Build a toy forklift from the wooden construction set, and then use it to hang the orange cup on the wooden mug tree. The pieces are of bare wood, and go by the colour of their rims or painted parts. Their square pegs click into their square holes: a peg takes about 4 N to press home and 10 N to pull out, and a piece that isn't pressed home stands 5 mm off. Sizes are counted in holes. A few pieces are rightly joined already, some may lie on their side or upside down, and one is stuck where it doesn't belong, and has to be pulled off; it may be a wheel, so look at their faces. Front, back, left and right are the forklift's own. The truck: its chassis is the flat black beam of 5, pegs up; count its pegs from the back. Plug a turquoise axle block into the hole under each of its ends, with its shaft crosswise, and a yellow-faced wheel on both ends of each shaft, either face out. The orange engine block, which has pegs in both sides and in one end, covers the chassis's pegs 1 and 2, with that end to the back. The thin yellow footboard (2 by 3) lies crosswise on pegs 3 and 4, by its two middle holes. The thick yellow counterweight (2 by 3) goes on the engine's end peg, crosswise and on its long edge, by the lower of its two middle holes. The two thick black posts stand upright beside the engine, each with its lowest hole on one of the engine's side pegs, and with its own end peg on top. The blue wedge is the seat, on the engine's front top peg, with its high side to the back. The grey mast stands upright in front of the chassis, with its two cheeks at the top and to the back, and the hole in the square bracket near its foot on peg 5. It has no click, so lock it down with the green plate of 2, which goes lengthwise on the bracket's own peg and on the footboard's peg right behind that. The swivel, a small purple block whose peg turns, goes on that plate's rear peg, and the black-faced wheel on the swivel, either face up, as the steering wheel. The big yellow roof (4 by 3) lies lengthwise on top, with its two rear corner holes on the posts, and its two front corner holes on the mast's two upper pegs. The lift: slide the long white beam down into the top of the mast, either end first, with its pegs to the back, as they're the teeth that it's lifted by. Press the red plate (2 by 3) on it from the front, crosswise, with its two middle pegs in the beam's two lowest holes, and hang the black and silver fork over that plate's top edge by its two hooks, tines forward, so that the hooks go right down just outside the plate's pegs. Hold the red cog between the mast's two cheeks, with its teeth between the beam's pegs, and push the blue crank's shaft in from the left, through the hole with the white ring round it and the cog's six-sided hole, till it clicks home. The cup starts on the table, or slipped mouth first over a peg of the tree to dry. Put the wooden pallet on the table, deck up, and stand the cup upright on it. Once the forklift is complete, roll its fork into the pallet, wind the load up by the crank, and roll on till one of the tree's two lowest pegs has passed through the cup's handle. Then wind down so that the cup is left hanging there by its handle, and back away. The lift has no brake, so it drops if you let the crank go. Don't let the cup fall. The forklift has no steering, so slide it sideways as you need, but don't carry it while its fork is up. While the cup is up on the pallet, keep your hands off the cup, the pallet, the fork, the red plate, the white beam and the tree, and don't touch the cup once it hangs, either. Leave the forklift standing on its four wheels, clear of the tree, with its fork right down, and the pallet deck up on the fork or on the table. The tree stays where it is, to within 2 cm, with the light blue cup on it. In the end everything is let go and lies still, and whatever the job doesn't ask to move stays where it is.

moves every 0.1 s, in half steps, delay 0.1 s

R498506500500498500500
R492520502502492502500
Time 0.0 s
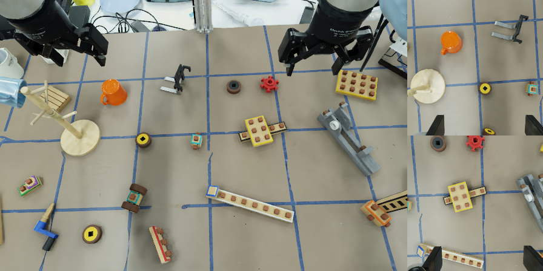C565 R550609331500600500600500497088 L432604340502599515600498495088

R480546504502484506500
R468574506506474510500
R454604504508464514500
R442632501510454518500
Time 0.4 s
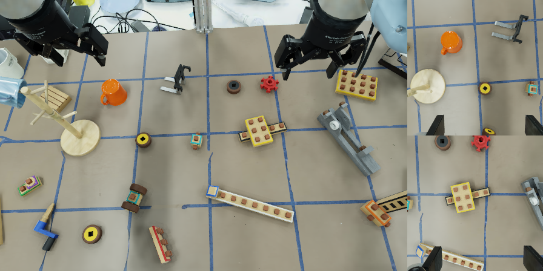C565 R548613332498600501600502503088 L432604340502599515600498495088

R432656491514444520500
R424674477518436524500
R418686459522428524500
R413692439524424526500
